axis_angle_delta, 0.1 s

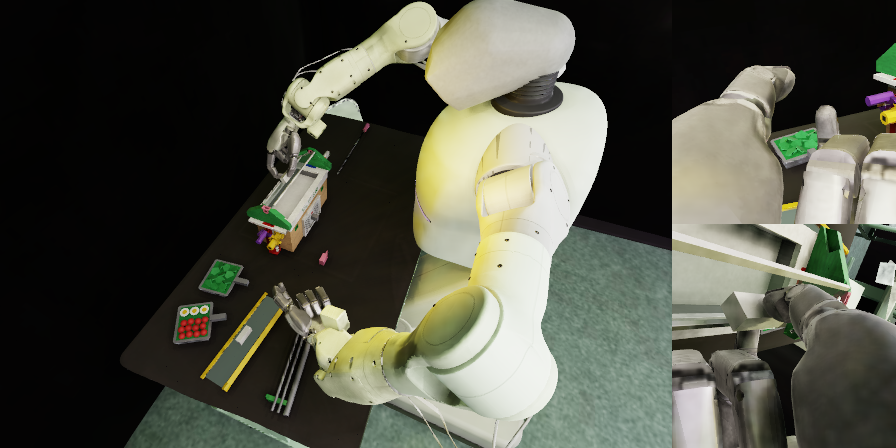R 537 29 191, -38 61 -70, -84 9 53, 12, tips -28 -87 195, -25 -102 195, -15 -76 100, 4 -80 92, 22 -87 79. L 395 364 191, 82 -37 44, 12 -64 -76, 30, tips -34 85 195, -33 122 194, -12 79 98, 5 80 91, 24 86 80. Camera 148 690 863, 22 -61 -76, -94 -34 0

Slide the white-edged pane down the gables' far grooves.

right position: 0.2 0.1 -0.2; rotation: -0.04 -0.79 0.61 0.2; gripper: 0.0; thumb: 0.0 0.0 0.0; little: 0.0 0.0 0.0
left position: 0.0 0.0 0.0; rotation: -0.42 -0.05 0.91 0.1; gripper: 3.1; thumb: 0.0 0.0 0.0; index: 0.0 -0.1 0.0; middle: 0.0 0.0 0.0; ring: 0.0 0.0 0.0
